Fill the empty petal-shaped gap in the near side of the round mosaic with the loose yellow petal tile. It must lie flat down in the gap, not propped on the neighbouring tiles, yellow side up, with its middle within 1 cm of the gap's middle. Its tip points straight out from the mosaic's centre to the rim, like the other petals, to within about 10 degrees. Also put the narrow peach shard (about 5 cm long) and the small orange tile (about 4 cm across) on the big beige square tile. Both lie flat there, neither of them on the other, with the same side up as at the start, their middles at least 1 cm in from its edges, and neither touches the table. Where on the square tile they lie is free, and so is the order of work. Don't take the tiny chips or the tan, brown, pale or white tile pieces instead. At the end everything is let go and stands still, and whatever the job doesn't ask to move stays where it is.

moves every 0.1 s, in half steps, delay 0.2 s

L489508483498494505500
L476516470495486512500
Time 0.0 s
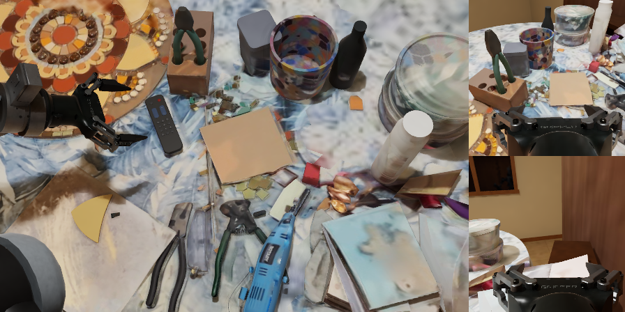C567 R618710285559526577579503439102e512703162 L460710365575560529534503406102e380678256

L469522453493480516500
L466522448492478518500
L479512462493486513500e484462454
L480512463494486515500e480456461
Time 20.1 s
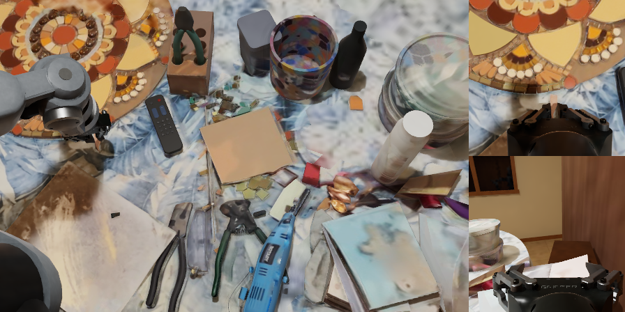C567 R618710285559526577579503439102e512703162 L430748369495598520597500524012e366634307

L511476496500502500490
L526454493
L552454494502512499490
L564464496502520499490
L570464498500522500490
L541478500500512500490
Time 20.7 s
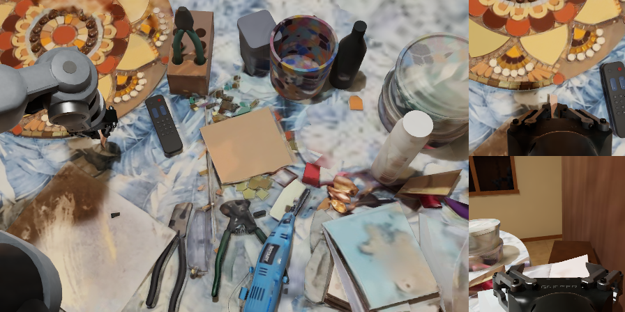C567 R618710285559526577579503439102e512703162 L438741368496598520598500517012e367634309

L545486503502512499490
L560488501500514500490
L576482501502516499490
L544490501502510499490
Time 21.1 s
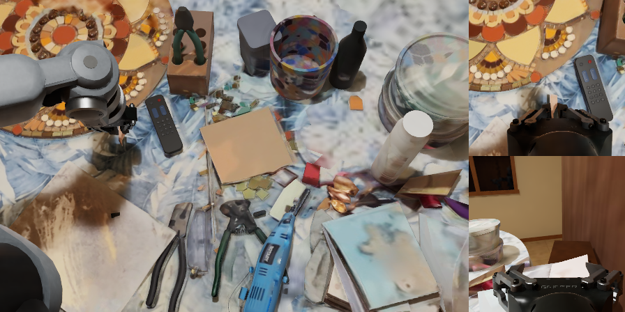C567 R618710285559526577579503439102e512703162 L449737368498598520600500507012e372631317

L543496499500510500490
L560496501500512500490
L575492507502514499490
L541498504500508500490
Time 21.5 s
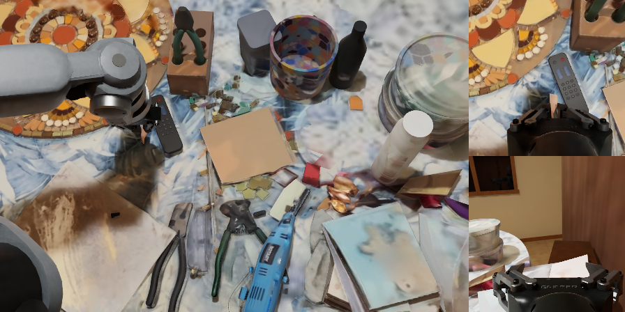C567 R618710285559526577579503439102e512703162 L461735368500598521600500498012e379626327

L540500505500508500490
L558502505500512500490
L570500507501514502490
L537504505501508502490
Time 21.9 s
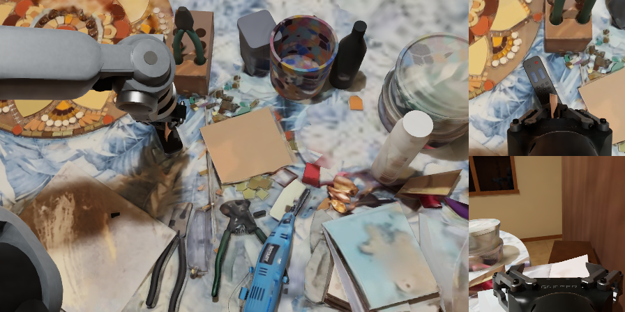C567 R618710285559526577579503439102e512703162 L473734369503598521600499490012e389620337

L538506506501508502490
L555512504500512500490
L571508509502516499490
L537508505501508502490
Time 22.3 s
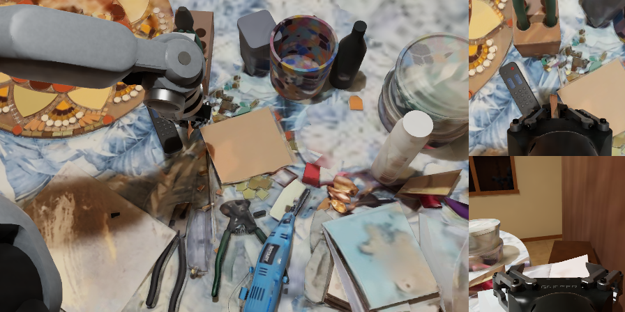C567 R618710285559526577579503439102e512703162 L484735370504598521598499482012e402614345

L541510507501510502490
L556518506498514501490e558506523
L563516511500516500490e557512521
L539514508500510500490
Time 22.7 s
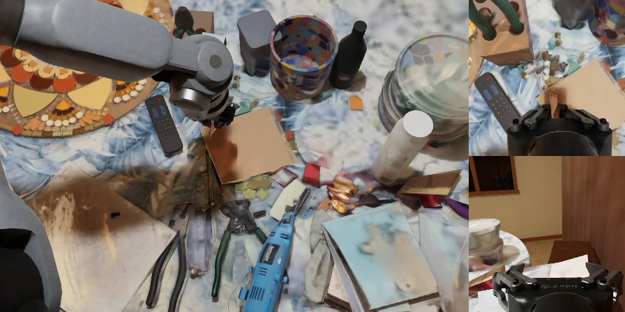C567 R618710285559526577579503439102e512703162 L495737371506598520596500473012e414611351

L528518505500506500490
L524524505500506500490
L522524506
L517520506501504502490e516520505
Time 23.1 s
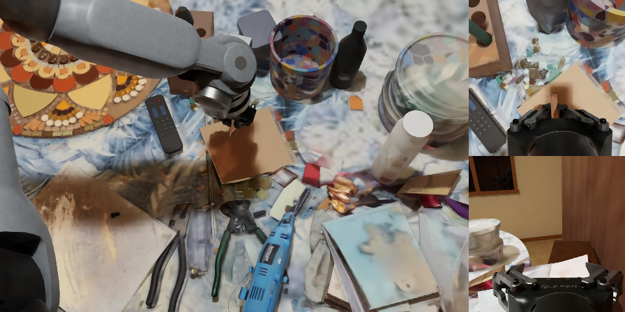C567 R618710285559526577579503439102e512703162 L502741372507598520594500467012e422613353

L515516503e509522504
L512514500500504500490
L510510501
L507508501
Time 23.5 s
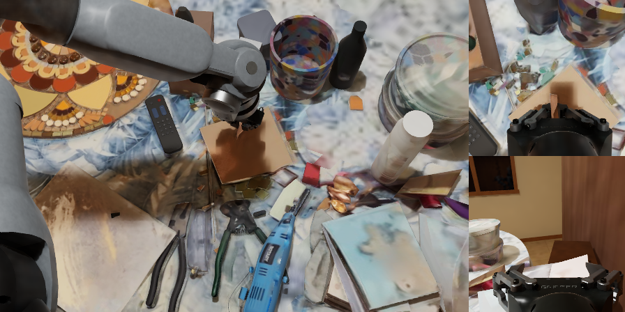C567 R618710285559526577579503439102e512703162 L505744373507598520594500465012e426615355

L507508501
L509508500500502500490
L509510500
L507508501
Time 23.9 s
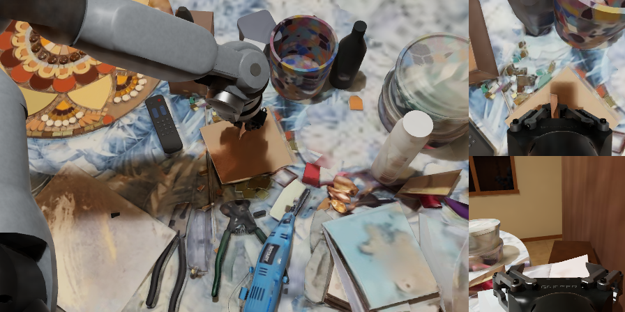C567 R618710285559526577579503439102e512703162 L507745374507598520593500464012e428616355

L502504499
hold
hold
hold
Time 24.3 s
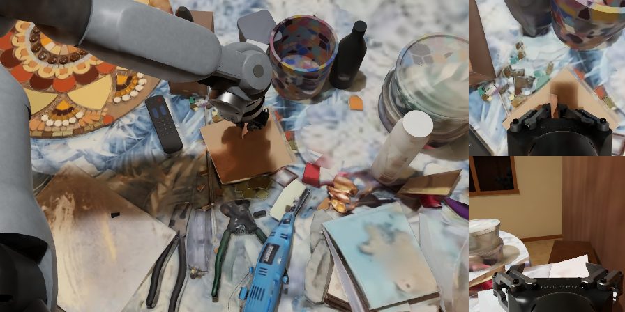C567 R618710285559526577579503439102e512703162 L507746374507598520593501463012e429616355

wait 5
L500500500500502500515
L500500500500502500515
L500496500500500500512
L500492500
L511472496
L525456491502502499500
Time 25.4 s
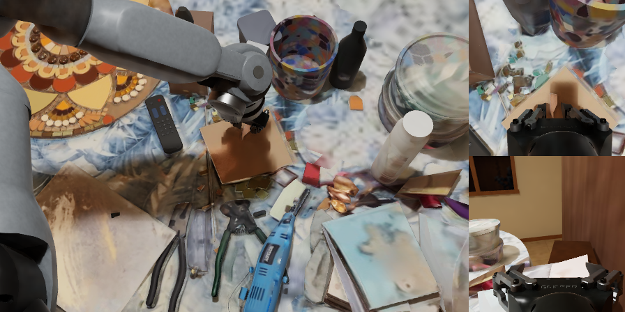C567 R618710285559526577579503439102e512703162 L507746373507598520593501463026e429616355

L550454491506508494500
L562464488509510495500
L559470490507508496500
L563476495507508496506e532508505
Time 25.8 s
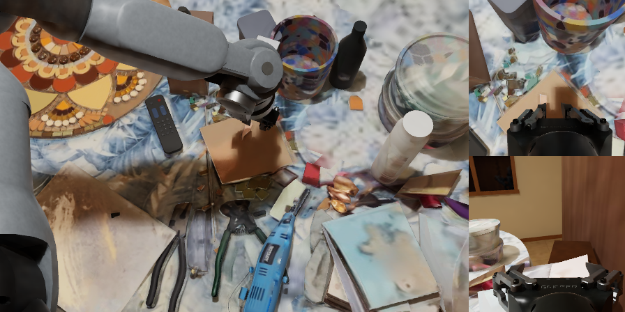C567 R618710285559526577579503439102e512703162 L515738372510597523592500460026e432614355

L567482502510508497506e540512505
L564488501507508496500
L561490507507506496507
L567492513507506496506
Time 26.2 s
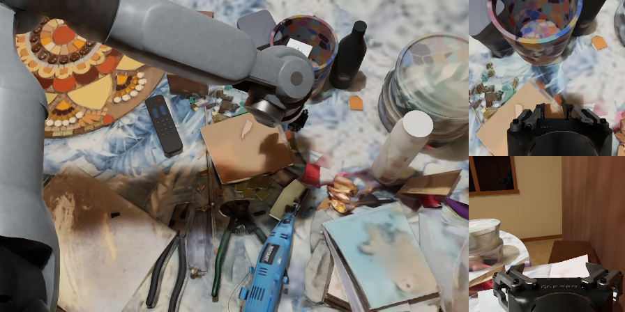C567 R618710285559526577579503439102e512703162 L528734370514595527589500454031e440615356

L564494512507508496500
L562496521507508496508
L565502521507508496507
L561502523509506495505
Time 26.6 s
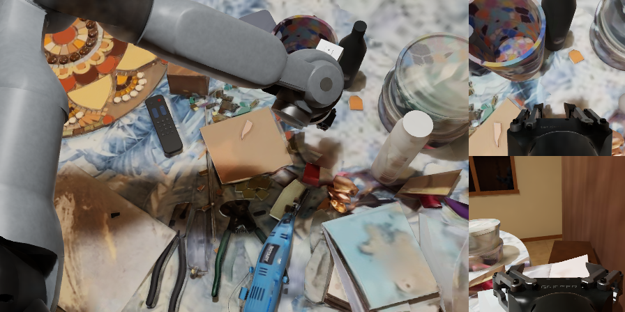C567 R618710285559526577579503439102e512703162 L542733372518593530586500449039e450615356

L557508528509506495509
L555512533509508495509
L549512535507508496506
L527508524
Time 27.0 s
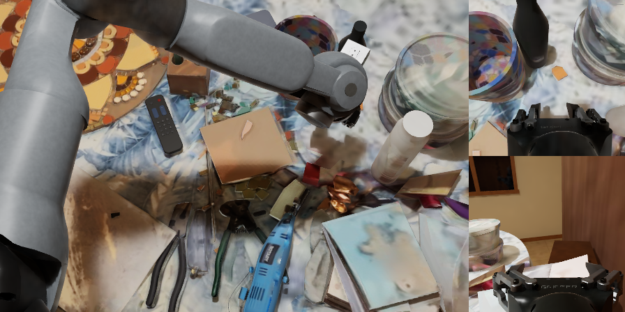C567 R618710285559526577579503439102e512703162 L555735377524591535583499444050e458617355

L517512523
L518518520
L516518521e530500492
L512514518e527496494
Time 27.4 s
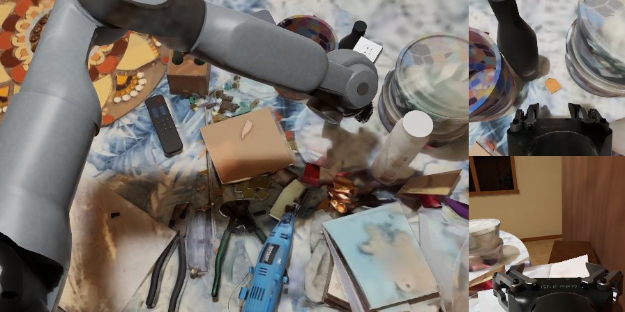C567 R618710285559526577579503439102e512703162 L560738381525590535582499443051e464619354

L509506520
L510504517
L506508510
L505508509
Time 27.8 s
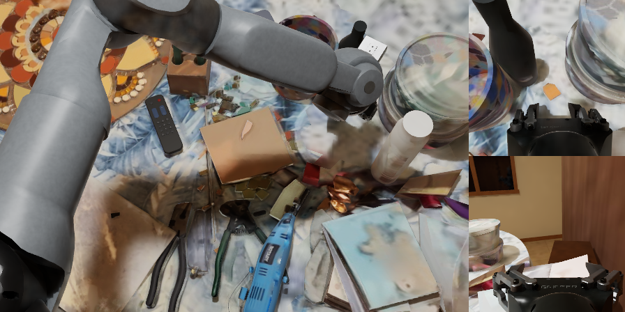C567 R618710285559526577579503439102e512703162 L562740383525590536582499443051e467620353

L505506509
L505506509
L504506507e516494496
L503504505e513492495
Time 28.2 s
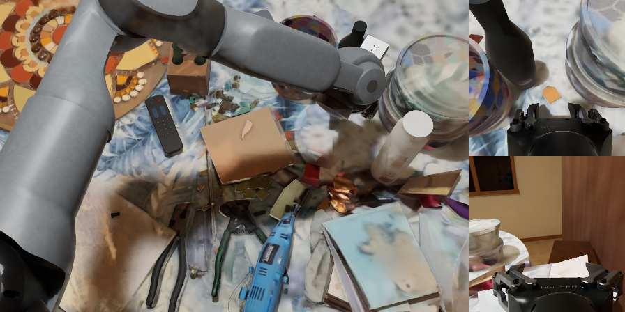C567 R618710285559526577579503439102e512703162 L563741384525590536582499443051e469620353

L502496508
L502494508
L503496505
L503496505
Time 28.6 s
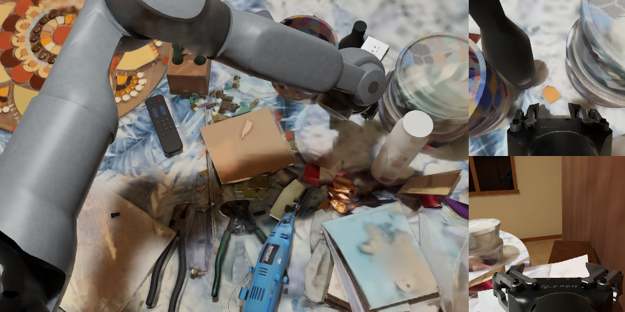C567 R618710285559526577579503439102e512703162 L563742385525590535582500443051e471620352

L502498503
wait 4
L501502502
L503506505503500501500
L503508505
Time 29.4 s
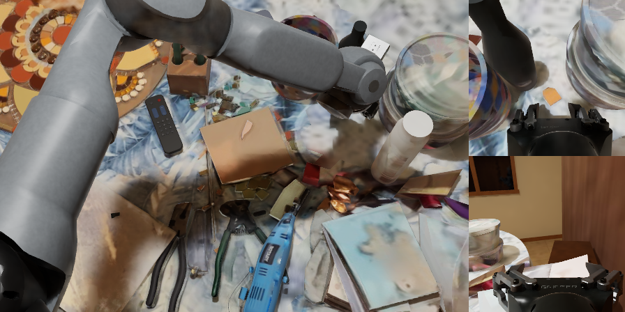C567 R618710285559526577579503439102e512703162 L564742385525590536582500443051e471620352

L501512502
L500512504
L500512504
L500512504500498500500
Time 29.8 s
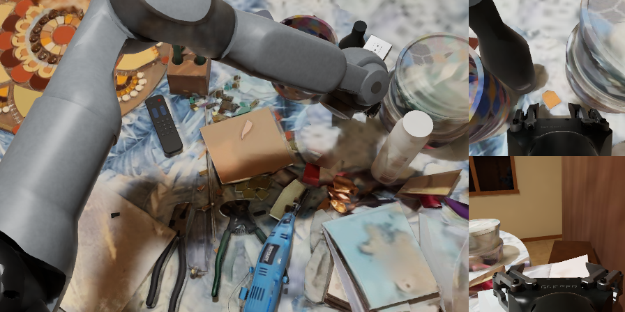C567 R618710285559526577579503439102e512703162 L565743386525589537582500443051e472621352

L499512503
L500512500
L502510503
L502512503
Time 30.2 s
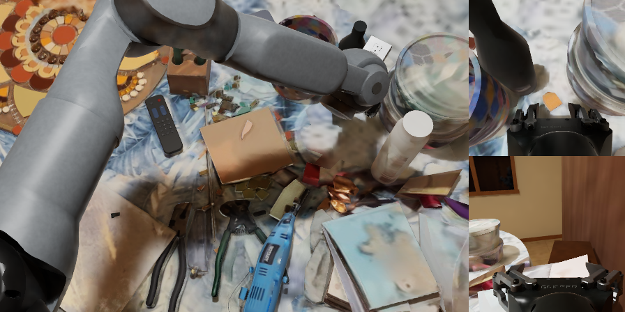C567 R618710285559526577579503439102e512703162 L565744387525589537583501444051e473622351

L501510502
L500512500
L501512502
L499514503e513502495
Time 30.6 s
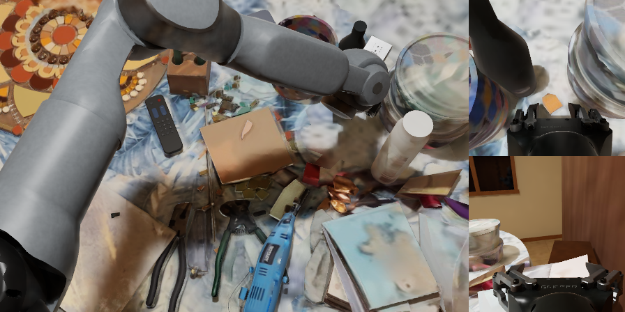C567 R618710285559526577579503439102e512703162 L566746388525589537583500444051e475623351

L499512503e513500495
L499506503
L501504502
L500506500
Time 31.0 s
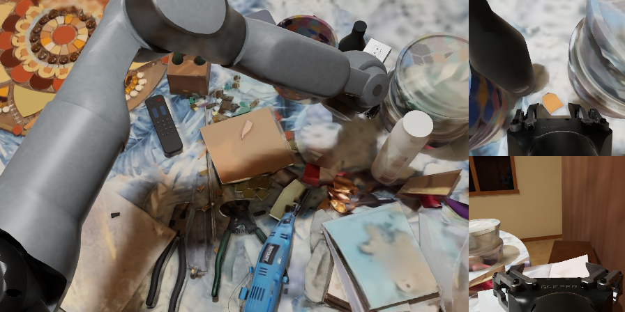C567 R618710285559526577579503439102e512703162 L566748389525589537583501444051e476623350

L499508498
L496510497
L498510497
L497510499
